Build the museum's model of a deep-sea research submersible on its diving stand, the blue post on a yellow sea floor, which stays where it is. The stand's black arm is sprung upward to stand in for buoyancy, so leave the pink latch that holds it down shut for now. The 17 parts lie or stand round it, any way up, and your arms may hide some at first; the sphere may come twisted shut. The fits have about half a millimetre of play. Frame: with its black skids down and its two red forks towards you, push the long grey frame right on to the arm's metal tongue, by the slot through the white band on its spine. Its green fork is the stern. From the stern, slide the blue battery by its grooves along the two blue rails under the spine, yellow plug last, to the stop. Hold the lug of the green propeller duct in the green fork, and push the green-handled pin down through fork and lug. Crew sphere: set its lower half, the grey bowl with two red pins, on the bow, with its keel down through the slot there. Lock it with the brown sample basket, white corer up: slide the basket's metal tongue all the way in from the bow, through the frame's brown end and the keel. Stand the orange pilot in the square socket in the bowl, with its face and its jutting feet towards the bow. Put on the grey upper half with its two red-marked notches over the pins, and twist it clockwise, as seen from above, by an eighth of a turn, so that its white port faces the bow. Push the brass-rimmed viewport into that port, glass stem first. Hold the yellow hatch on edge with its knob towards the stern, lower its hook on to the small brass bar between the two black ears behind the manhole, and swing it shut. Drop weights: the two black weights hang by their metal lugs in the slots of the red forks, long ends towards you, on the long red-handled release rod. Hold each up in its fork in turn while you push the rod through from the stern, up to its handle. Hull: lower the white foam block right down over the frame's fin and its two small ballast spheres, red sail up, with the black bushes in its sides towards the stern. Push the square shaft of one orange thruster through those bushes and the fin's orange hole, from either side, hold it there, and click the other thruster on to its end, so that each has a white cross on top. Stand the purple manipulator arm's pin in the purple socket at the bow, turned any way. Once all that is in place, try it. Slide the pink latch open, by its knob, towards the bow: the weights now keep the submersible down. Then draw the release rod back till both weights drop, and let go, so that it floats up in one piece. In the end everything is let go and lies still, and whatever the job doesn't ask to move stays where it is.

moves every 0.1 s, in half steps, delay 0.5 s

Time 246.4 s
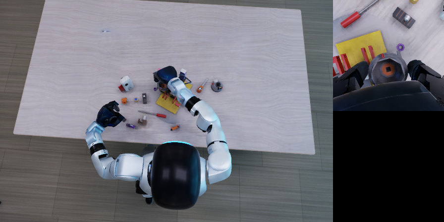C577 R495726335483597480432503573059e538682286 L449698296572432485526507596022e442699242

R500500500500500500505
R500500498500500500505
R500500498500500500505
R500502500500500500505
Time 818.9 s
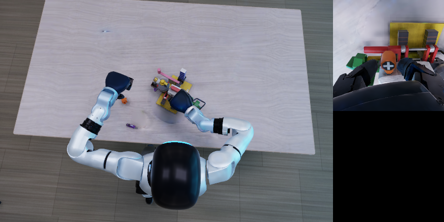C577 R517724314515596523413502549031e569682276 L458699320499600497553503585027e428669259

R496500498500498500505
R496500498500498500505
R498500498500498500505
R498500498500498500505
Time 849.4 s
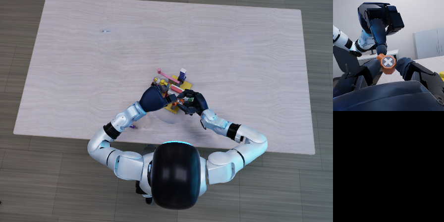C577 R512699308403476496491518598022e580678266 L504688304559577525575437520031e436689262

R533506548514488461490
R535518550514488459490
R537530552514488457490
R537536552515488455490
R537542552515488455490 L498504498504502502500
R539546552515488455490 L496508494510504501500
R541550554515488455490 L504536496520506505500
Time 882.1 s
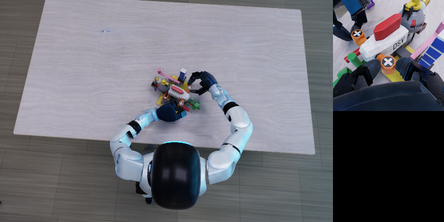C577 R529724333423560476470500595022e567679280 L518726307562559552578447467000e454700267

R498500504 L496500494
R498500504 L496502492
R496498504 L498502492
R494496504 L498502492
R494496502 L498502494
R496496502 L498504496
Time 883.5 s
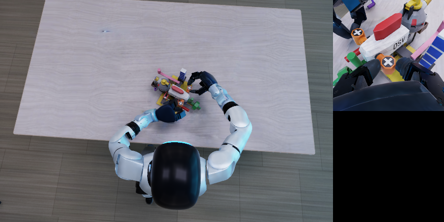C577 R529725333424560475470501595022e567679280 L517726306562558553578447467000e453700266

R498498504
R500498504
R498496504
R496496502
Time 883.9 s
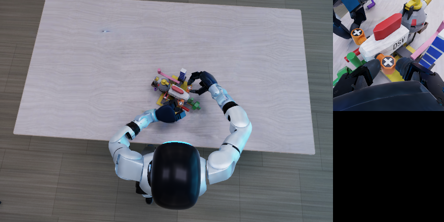C577 R529724333424560475469501595022e567679280 L517726306562559552578447468000e453700266

R498496504
R500496504
R500496504
R498496504
R500496504
R500498504
R498496504
R500496504
R498496504
R498496504
R500498504
R498496504
R498496504
R496496504
R498494504
R498494506
R498494506
R498494506
R498492506
R498494506
R498494506
R498494506
R498492506
R498492506
R498494506
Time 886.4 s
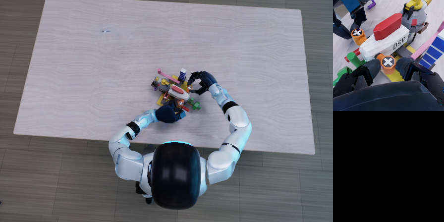C577 R529725333424560474469502595022e566679280 L517726306562559552578447468000e453700266

R498494506
R498494506
R498492506
R498492506
R498494506
R500494508
R500494508
R498492506
R498492506
R498492506
R500494506
R500494506
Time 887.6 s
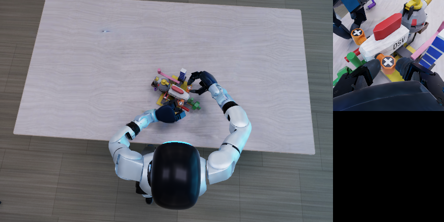C577 R529725333424560474469502595022e566679280 L517726306562559552578447468000e453700266

R500494508
R500494508
R500494506
R498492506
R498492506
R500492506
R500494506
R500492508
R503492510
R500492508
R500492508
R500492508
R500492508
R498492508
R498492508
R500492508
R498492508
R498492508
R500492508
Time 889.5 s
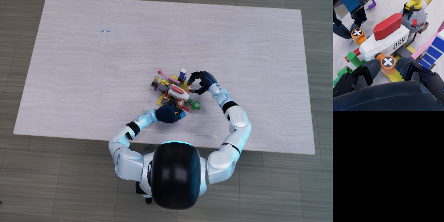C577 R529725333424560474469502595022e566679280 L517726306562559552578447468000e453700266

R498492508
R498492508
R500492508
R500492508
R500492508
R498492508
R498492508
R498492508
R500492508
R500492508
R500492506
R500492506
R500492506
R502494508
R502494508
R502494508
R500494506
R500494506
R500494506
R500492506
R500492506
R500494506
R502494508
R500494508
R500494506
R500492506
R500492506
R500492506
R502494506
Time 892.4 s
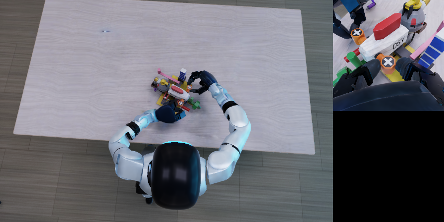C577 R529724333424560474469501595022e566679280 L517726306562559552578447468000e453700266

R502494506
R502494506
R502494506
R502494506
R502494506
R500494506
R502494506
R500494506
R500494504
R500494504
R500494504
R504494508
R504494508
R502494506
R500494504
R502494506
R504494506
R502494506
R500494506
R504494508
R502494506
R500494506
R502494506
R502494508
R502494508
R502494508
R502494508
R502494508
R502494508
R502494508
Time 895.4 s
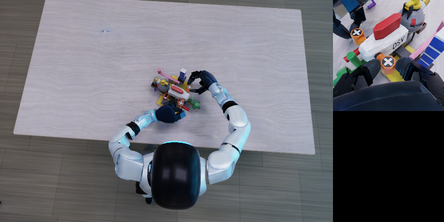C577 R529724333424560474468502595022e566679281 L517726306562559552578447468000e453700266

R502492508
R502494508
R502492508
R502494508
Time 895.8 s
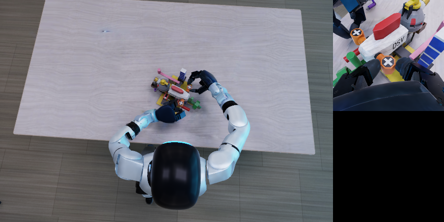C577 R529724334424560473468502595022e565679281 L517726306562559552578447468000e453700266

R502494506
R502492508
R502494508
R504494508
R502492508
R502494508
R502494506
R502494506
R502492508
R506494508
R506494508
R504494508
R504494508
R502492508
R502494506
R502494506
R504494508
R504494508
R504492506
R502492504
R504492506504504502518
R504494508504504502518
R504494508504504502515
R504494506502502502510
R502494504502502502507
R502494504502502502506
R500494504502502502506
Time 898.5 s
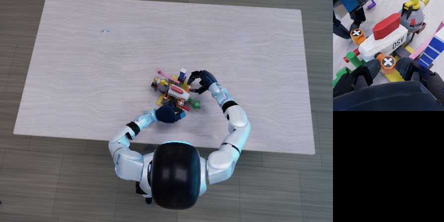C577 R529724334424560474469501595025e566679281 L517726306562559552578447468000e453700266

R502494506502502502505
R502494506502504502505
R502494506502502502505
R500494504502502502505
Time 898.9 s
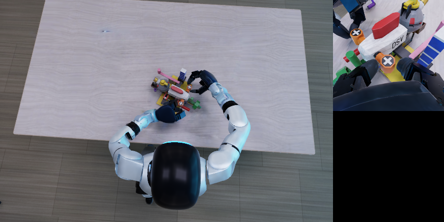C577 R529724334424560474469501595029e566679281 L517726306562559552578447468000e453700266

R502494506504502502505
R500494504502502502505
R502494506504502502505
R500494506
R502494506
R500494504
R500494504
R500494504
R502496506
R502494506
R502494504
R500494504
R502494504
R502496506
R502494504
R502494504
R500494504
R502494506
R502496506
R500494504
R500494504
R500494504
R514486507 L489500487
R527476510 L479500475
R546462497497504512500 L467498476490488501500
R557452485493506520500 L461496484480478501500
R543462485495506518500 L474492494482482497500
R529466474497500520500 L476490497484482497514
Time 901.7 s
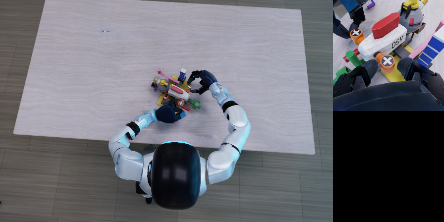C577 R529724334424560474469501595030e567679280 L516726305562559552578447468000e452700265

R540464470497502520500 L470494496480480497506
R550460469499504518500 L466496494480480499500
R548458467503504514500 L464494496480478499506
R548456463505502510500 L464494496478478499506
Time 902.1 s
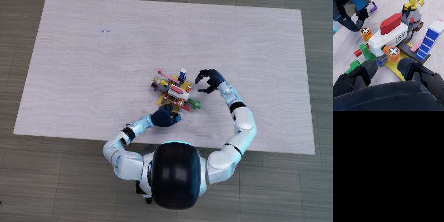C577 R539719332420554475472503596030e572676277 L510727301556564551581446479000e447700259

R548458465506502508500 L464494496480478497505
R550458465508502502500 L464494496480478497507
R550458463510500495500 L462498494478478499507
R548460465510500493500 L464496494480478499507
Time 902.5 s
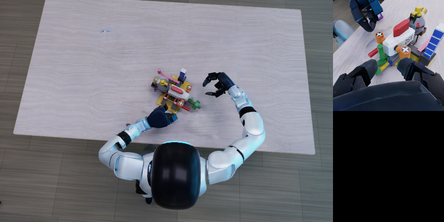C577 R546714326416547474472503596030e578673271 L505727300551570550583445494001e443699255

R550462465507498488500 L464496494478478499510
R552460461509496479500 L460496494478476499509
R550464465509496477500 L462496496480480499508
R525478481505496488500 L460496494476476499511
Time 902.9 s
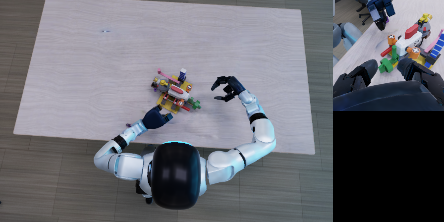C577 R556707319416548476473501596030e583668264 L498727298544577546583445512002e440697250

R508488496 L451498491472474500510
R502494502 L445500487468470500512
R502494502 L445498491470468500511
R504494504 L445496491470468500513
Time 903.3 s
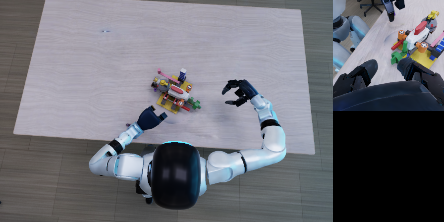C577 R566701312422558476471501596030e586662258 L492727297538583541580448530006e436694245

R504494504 L445498491468468500511
R504494504 L443498491468468500512
R504492504 L443498491468468500510
R504492504 L443498489468470502509
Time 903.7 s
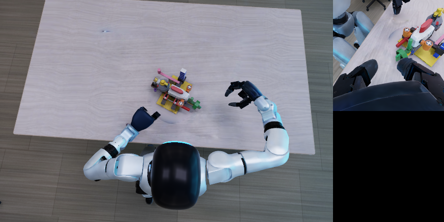C577 R566701311424559474469502595030e587660257 L483727295532590532574456551013e433690241

R504494504 L443498491470470502507
R504494504 L443498489468468502506
R504494504 L443500491470470502505
R506494504 L460498494480478501505
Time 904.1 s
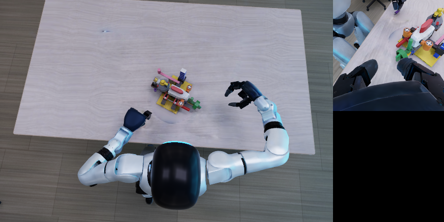C577 R566701311424559474469502595030e587660257 L474728294526595519562468572020e431685237

R506494504 L466498496482482501505
R506494504 L470500494482482501505
R504494504 L468500494482482501505
R504494504 L474500496486486501500
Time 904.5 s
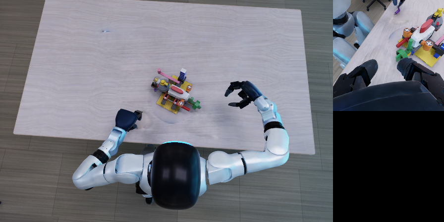C577 R565701311424559474469502595030e587660257 L464728292523597505548484587022e429680235

R504494502 L480504497490490503500
R504494502 L484510497492494502500
R504494502 L484514495492494502500
R504494502 L484518493492494502500
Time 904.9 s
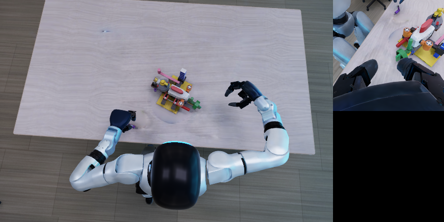C577 R566700311424559474469501595030e587660257 L459728291523597497538493592023e428678235

R504496502 L486516493492494502500
R502496502 L488512495494496502500
R502496502 L492508494
R504496502 L494504496
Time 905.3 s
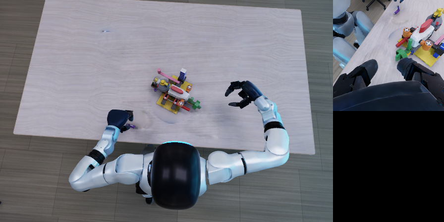C577 R566700311424559474469501595030e587660257 L457729291523597494534498594023e428678235

R504496502 L494502496
R504496502 L494502496
R504496502 L494502498
R504496502 L494502498
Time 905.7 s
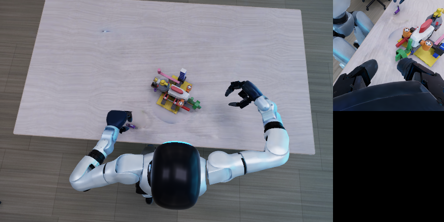C577 R566700311424559474469501595030e587660256 L456731291523597492532500595023e428678235

R504496502 L494502498
R502496502 L494502496
L494502496
L494502498
L494502498
L496502498
L496500500
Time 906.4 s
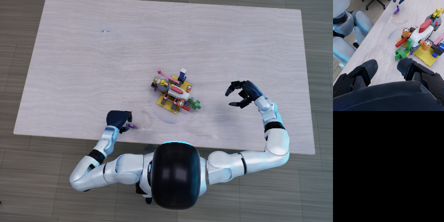C577 R566700312424560475470500595030e587660256 L456731291523597492532500595023e428678235

hold
L496500498
L496500498
L496500498
hold
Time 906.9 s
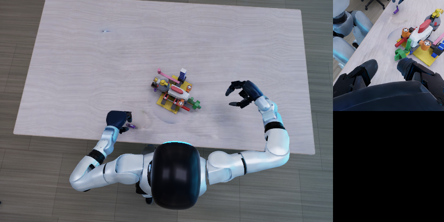C577 R566700312423559476470500595030e587659256 L455731290523597491531501595023e428678234

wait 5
L500510500
L502518500
L502524500
L500518498
L502516498
L504514500
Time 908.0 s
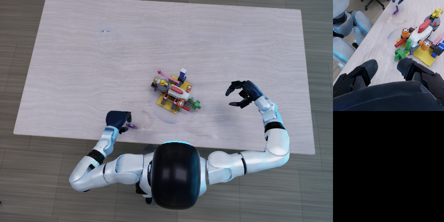C577 R566700312423559476470500595030e587659256 L455731290522597491531501595023e428678235

L504516500
L504516498
L504516498
L504510498
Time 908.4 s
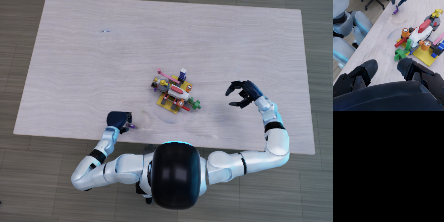C577 R566700312423559476470500595030e587659256 L455734290523597491531502595023e429680235

L502506500
hold
hold
hold
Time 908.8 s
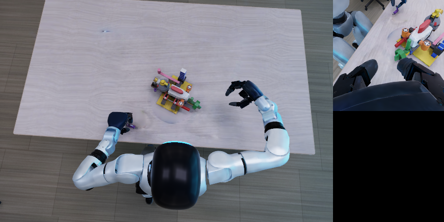C577 R566700312423559476470500595030e587659256 L456736290523597491531502595023e429681235

hold
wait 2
L502500500
L502502500
L502500500500498498475
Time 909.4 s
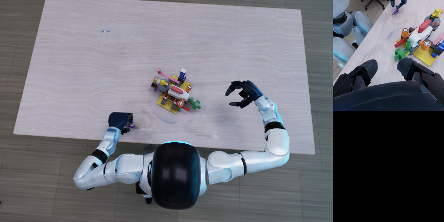C577 R566700312423559476470500595030e587659256 L456737290523597491531502595023e430682235

L502500500500498498475
L500500500500498500483
hold
hold
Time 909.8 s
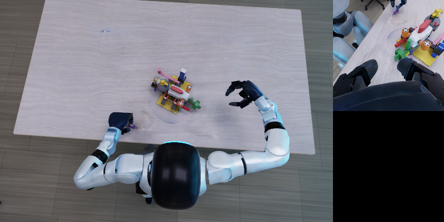C577 R566700312423559476470500595030e587659256 L456737290523597491531501595023e430682235

hold
hold
hold
hold
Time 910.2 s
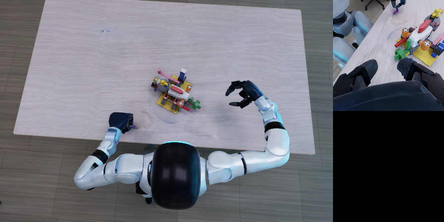C577 R566700312423559476470500595030e587659256 L456737290523597491531501595006e430683235

hold
L502482498
L502462498
L507434520504502504497
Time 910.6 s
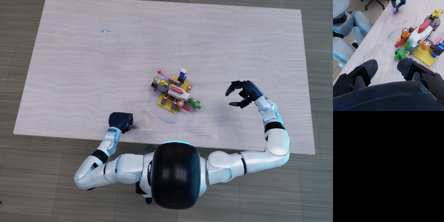C577 R566700312423559476470500595030e587659256 L456737290523597492530501595006e430682235

L514418541511502509497
L526418563519504519497
L532422574526506529497
L532436572528508534497
L528452561526510537497
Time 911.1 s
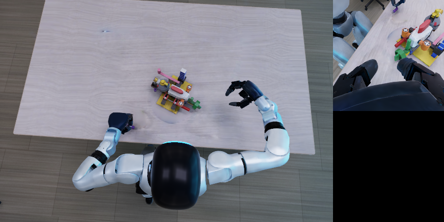C577 R566700312423559476470500595030e587659256 L456732290521597491531502595006e429681236

L523466549524512535497
L525474545526516535497
L524482537528518532497
L520484537530520532497
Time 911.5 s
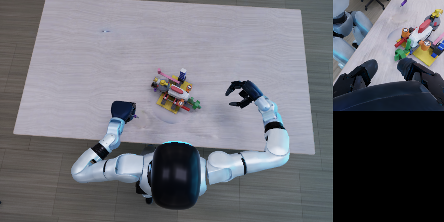C577 R566700312423559476470500595030e587659256 L463718303509599505536492593006e428680244

L520486533530520530497
L522486535530522528497
L522488533532524528497
L520488531532526528497
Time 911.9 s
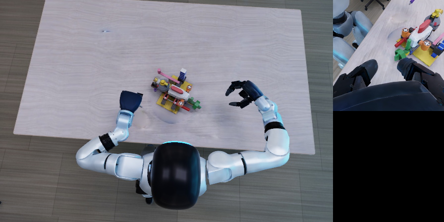C577 R566700312423559476470500595030e587659256 L469712311491597522548485587006e430683254

L520488529534526526497
L522488529533528524497
L522492527533528524497
L521492525533528524497
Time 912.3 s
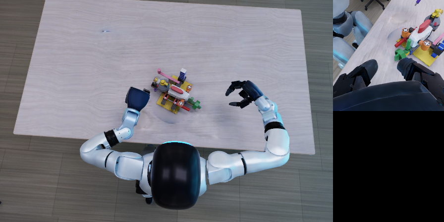C577 R566700312423559476470500595030e587659256 L473710316480590539561480576006e432684258

L519496521533528524497
L519494521533530522497
L519498519531530522497
L519500517531530520497
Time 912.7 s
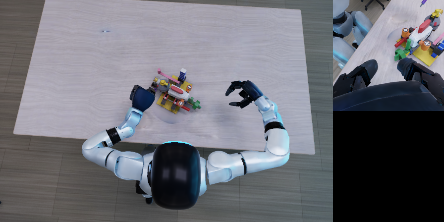C577 R566700312423559476470500595030e587659256 L477710320477578558576477561006e434685260

L519504513531532520497
L517506513533532520497
L517508511531532522497
L517512509531530522497
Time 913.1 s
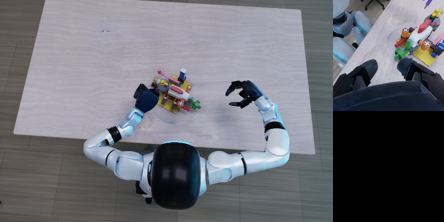C577 R566700312423559476470500595030e587659256 L480710323480563575588478542006e435686262

L514514505531532520497
L514516503531532518497
L510516503527530518497
L508514504525524517497
